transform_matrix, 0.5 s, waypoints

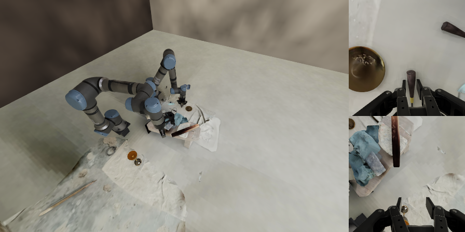R 588 -283 510, 6 7 -100, 77 -64 0, 53. L 388 418 13, 0 -1 -100, -94 -34 0, 26. Camera 865 -590 1245, -31 52 -80, 86 51 0
right matrix: 0.640 0.766 0.057 0.588 0.763 -0.643 0.066 -0.283 0.087 0.001 -0.996 0.510; gripper: 0.053
left matrix: 0.337 -0.941 -0.001 0.388 -0.941 -0.337 -0.006 0.418 0.005 0.003 -1.000 0.013; gripper: 0.026

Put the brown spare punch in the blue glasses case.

left matrix: 0.337 -0.941 -0.001 0.383 -0.941 -0.337 -0.006 0.433 0.005 0.003 -1.000 0.059; gripper: 0.000
